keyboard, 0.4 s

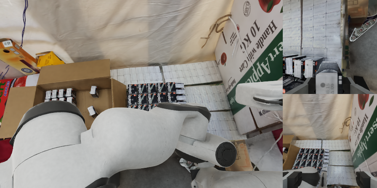R 271 299 149, -5 83 55, 100 0 8, 78. L 235 739 105, -2 96 29, 5 29 -95, 32. Camera 859, 0 91 41, 100 0 0

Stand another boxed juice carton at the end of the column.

L> a4 f18 w3 e1 x3
